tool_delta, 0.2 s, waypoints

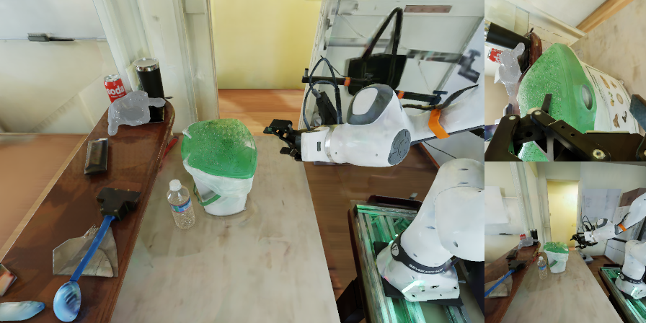R 91 481 587, -61 47 64, 59 81 -3, 89. Camera 726, 0 69 72, 100 0 0

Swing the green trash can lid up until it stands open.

R496488509510496494500
